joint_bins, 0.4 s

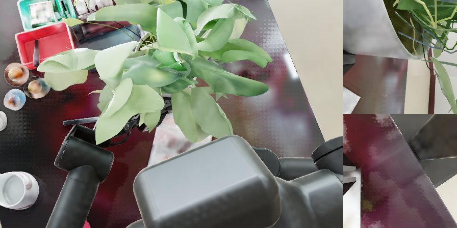R joints 5 -39 63 -127 71 11 81, 89 -46 24, -11 15 -98, 55 83 6, 9. L joints -4 23 -39 -92 2 5 -45, 320 -66 61, 10 -91 -39, -99 -12 1, 0. Camera 77 35 1153, 19 -7 -98, -34 -94 0

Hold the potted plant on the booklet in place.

128 128 128 128 128 128 128 0 128 128 128 128 128 128 128 0
